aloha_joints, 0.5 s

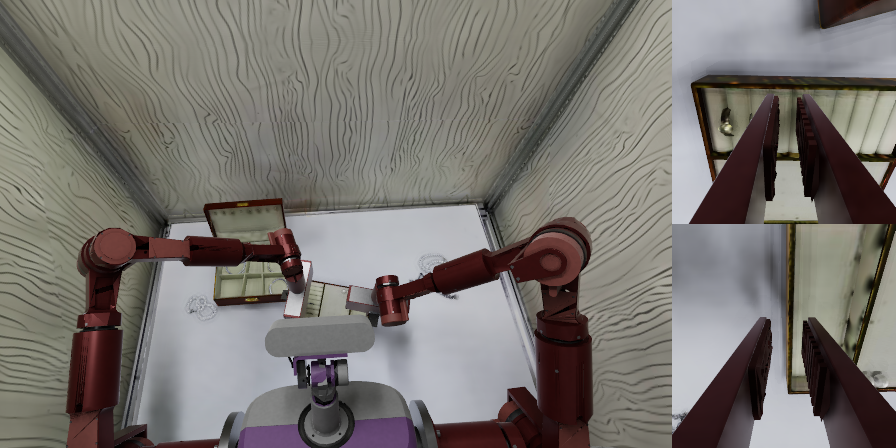R joints 71 94 -40 -113 -63 -41 106, 341 -134 67, 4 4 -100, 24 97 5, 16. L joints 133 -88 -138 -88 71 -51 28, 379 68 57, -1 0 -100, 98 -21 -1, 9. Camera 52 -20 1142, 48 -2 -87, -6 -100 -1
[2.315, -1.533, -2.415, -1.539, 1.238, -0.884, 0.492, 0.10, 1.243, 1.637, -0.697, -1.967, -1.107, -0.710, 1.843, 0.18]

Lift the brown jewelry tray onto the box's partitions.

[2.304, -1.516, -2.410, -1.563, 1.242, -0.878, 0.488, 0.11, 1.243, 1.637, -0.697, -1.967, -1.107, -0.710, 1.843, 0.17]
